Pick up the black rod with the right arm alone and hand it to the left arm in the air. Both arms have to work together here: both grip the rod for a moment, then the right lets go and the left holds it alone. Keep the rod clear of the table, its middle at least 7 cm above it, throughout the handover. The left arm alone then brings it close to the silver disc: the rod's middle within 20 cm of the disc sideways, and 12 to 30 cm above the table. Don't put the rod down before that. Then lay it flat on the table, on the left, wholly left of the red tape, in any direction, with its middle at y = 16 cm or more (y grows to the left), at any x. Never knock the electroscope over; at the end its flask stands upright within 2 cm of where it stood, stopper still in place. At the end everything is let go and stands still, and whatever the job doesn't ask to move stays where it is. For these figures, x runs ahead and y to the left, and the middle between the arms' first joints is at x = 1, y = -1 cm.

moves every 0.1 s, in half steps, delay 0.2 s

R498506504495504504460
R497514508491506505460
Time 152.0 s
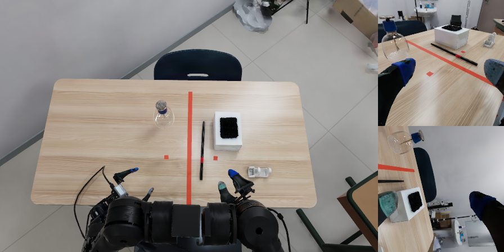C569 R537734295453507588522404519093e572694210 L467761298578495563563498422093e441721237

R493524516485512510472
R490530522480516517491
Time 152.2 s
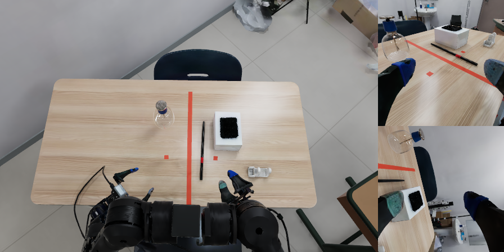C569 R537735296454508588523405521069e571695210 L467761298578495563563498422093e441721237

R488534526479518518500e466538500
R488538526476520518500e463538503
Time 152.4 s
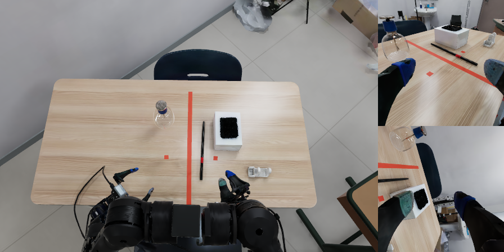C569 R536737297458512590529408525052e569697210 L467761298578495563563498422093e441721237

R489538528476520518500
R487538527477518520500
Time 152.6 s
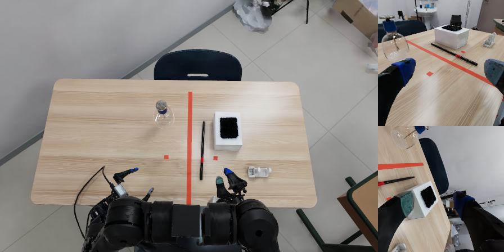C569 R535741300464517592537412530051e566701210 L467761298578495563563498422093e441721237

R488538526477520520500
R488538526476520518500
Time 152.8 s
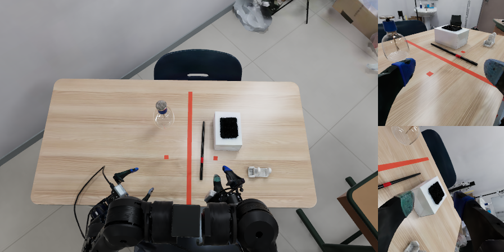C569 R534745303470523593545418535051e562704211 L467761298578495563563498422093e441721237

R487538525476520518500
R487538525476520518500
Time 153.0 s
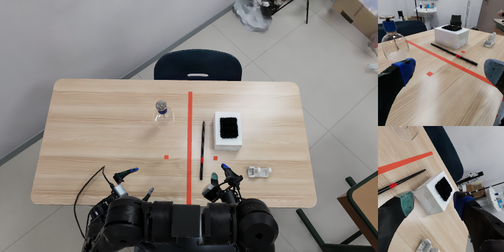C569 R533749305475529593554425538051e559708212 L467761298578495563563498422093e441721237

R485538523476520518500
R488536523477520520500
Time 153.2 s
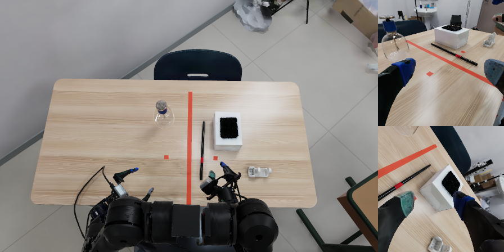C569 R531753308481536591562432540051e555711213 L467761298578495563563498422093e441721237

R487538522477518520500e490532532
R487538522477518517500e499532535
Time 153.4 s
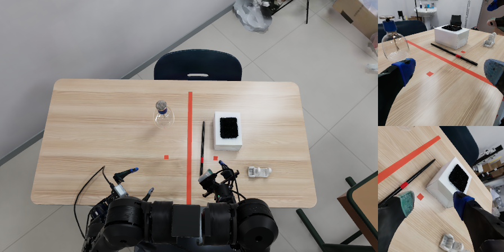C569 R530757310485543589570440540051e551715216 L467761298578495563563498422093e441721237

R487538522476518515500
R490538522477520517500
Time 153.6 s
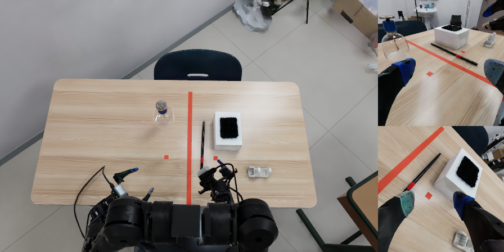C569 R528762312489551585578452540051e548718219 L467761298578495563563498422093e441721237

R487536522479520518500e489526539
R490538519476520518500e498526544
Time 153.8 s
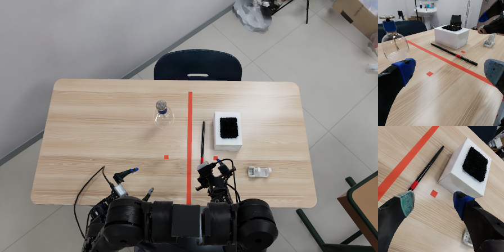C569 R527765314491556582583458537051e547721222 L467761298578495563563498422093e441721237

R490536519476518515500
R492538518476520515500
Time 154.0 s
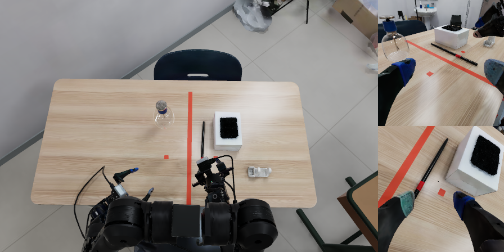C569 R526769315493563578589468534051e544723226 L467761298578495563563498422093e441721237

R490536519477520517500
R493534516480518514500e507518544
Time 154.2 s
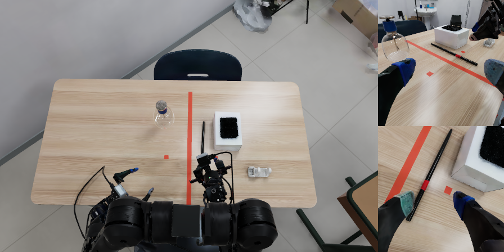C569 R524773318494570571593479529051e542726231 L467761298578495563563498422093e441721237

R496524511487514509500e524516537
R501520510490508503500
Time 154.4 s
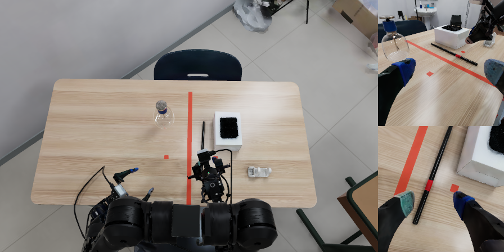C569 R522776319494575566597488522051e541727235 L467761298578495563563498422093e441721237

R497518508488508505500
R498516507490508506500
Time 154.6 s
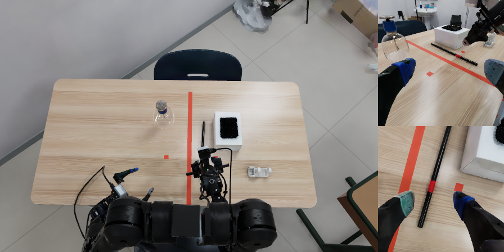C569 R522778320495577563597490520051e542728237 L467761298578495563563498422093e441721237

R499514508492508507500e523508527
R504514505493506504500e535508525
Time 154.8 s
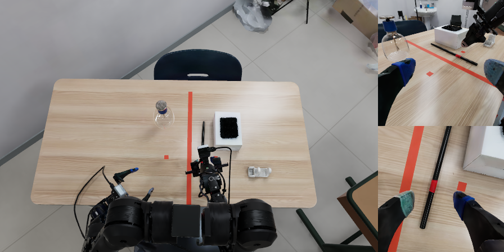C569 R521779320495579560598493518051e541729239 L467761298578495563563498422093e441721237

R505512506494502500500
R502514506491506502500
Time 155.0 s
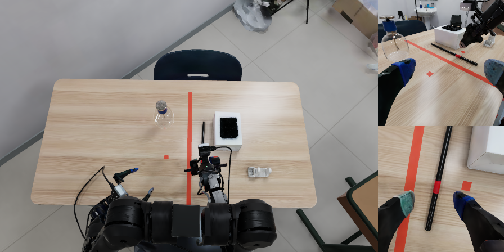C569 R521780321494581558599497514051e542730242 L467761298578495563563498422093e441721237

R501512504494506502500
R503504503e521502516
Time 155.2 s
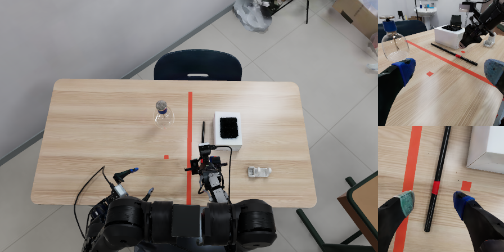C569 R521782321494582556599498514051e544730243 L467761298578495563563498422093e441721237

R504502502e526502512
R508500503
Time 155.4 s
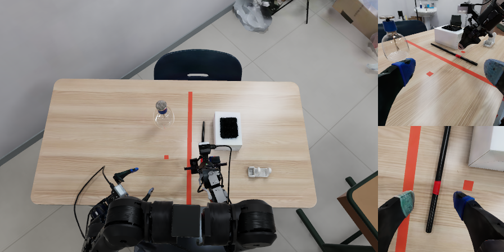C569 R520783322494583555599500511051e544730245 L467761298578495563563498422093e441721237

R507502502
R506502500
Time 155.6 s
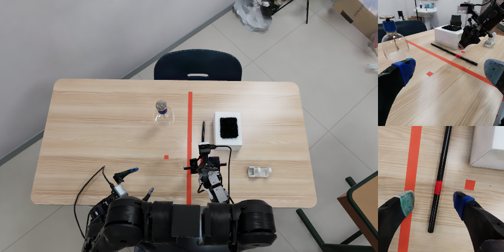C569 R520782322494583555599500511051e546730245 L467761298578495563563498422093e441721237

hold
hold
hold
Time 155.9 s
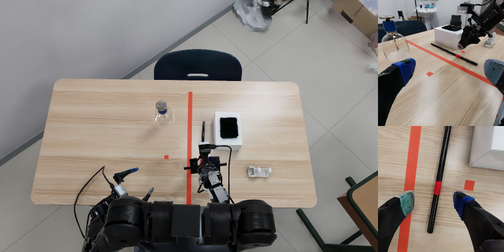C569 R520783322494583555599500511051e546730246 L467761298578495563563498422093e441721237

hold
hold
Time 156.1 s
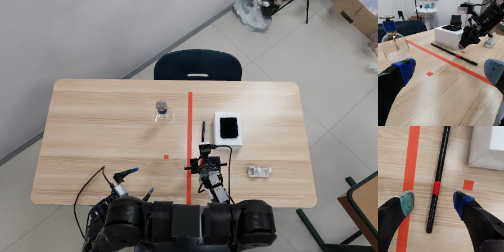C569 R521783322494583555599500511051e546730246 L467761298578495563563498422093e441721237

hold
R500516500
R500532500
R499540496
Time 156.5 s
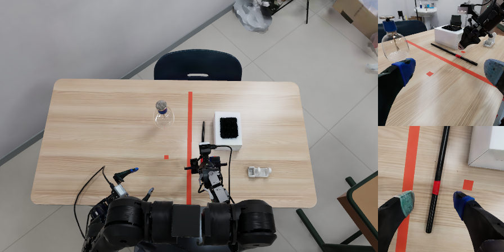C569 R521783322494583555599499511051e546730246 L467761298578495563563498422093e441721237

R499534498e517502517
R497528500e520502520
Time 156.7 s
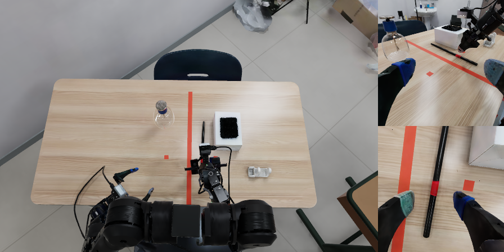C569 R521787322495583555599498511051e547731246 L467761298578495563563498422093e441721237

R503522500
R503520497
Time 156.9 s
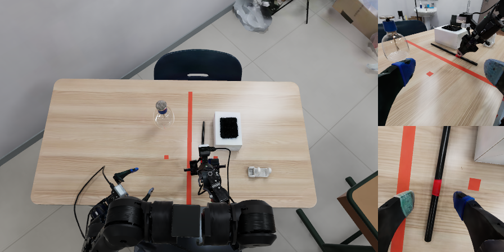C569 R520790322494583555599500511051e547731248 L467761298578495563563498422093e441721237

R499512498
R497510500498498501500
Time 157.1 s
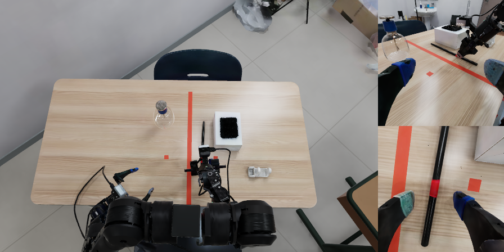C569 R521792322495583555599499511051e548731249 L467761298578495563563498422093e441721237

R496512501e512500514
R497514500e513500515
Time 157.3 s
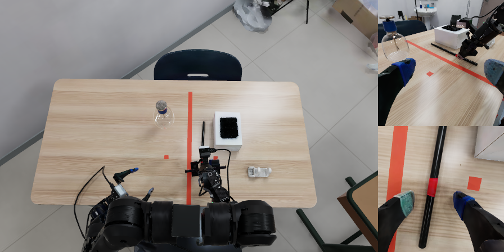C569 R522794322495584555599498511051e549731250 L467761298578495563563498422093e441721237

R503512500
R501506502500500500460
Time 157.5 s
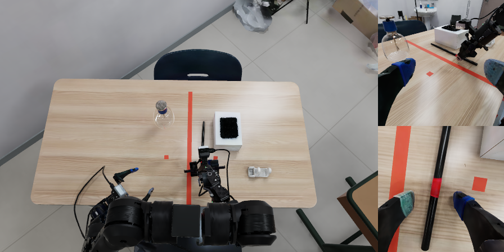C569 R520795321494584555599500512051e550731251 L467761298578495563563498422093e441721237

R498502501500500500460
R496500501500500500465
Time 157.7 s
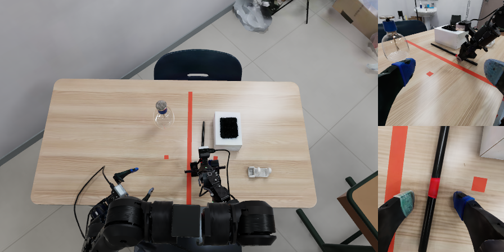C569 R521796321494584554599499512036e550731251 L467761298578495563563498422093e441721237

R497500500500500500484
R499500498500500500489
